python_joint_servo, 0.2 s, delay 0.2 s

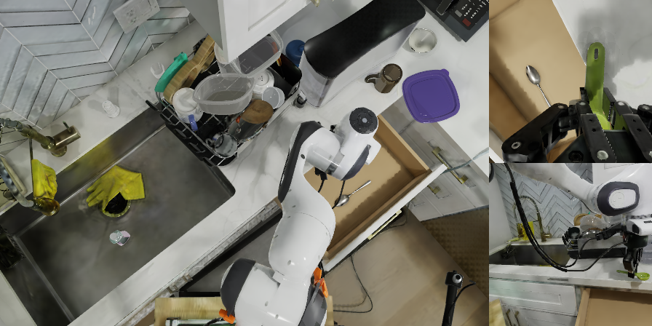R joints -15 20 -13 -102 8 124 50, 583 -279 285, 0 1 -100, 99 16 0, 22. Camera 256 -7 1642, 21 0 -98, 0 -100 0
arm.servo_j([-0.254, 0.348, -0.221, -1.786, 0.133, 2.158, 0.875])
arm.gripper.move(0.022)

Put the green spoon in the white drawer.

arm.servo_j([-0.323, 0.348, -0.219, -1.908, 0.171, 2.294, 0.671])
arm.gripper.move(0.000)
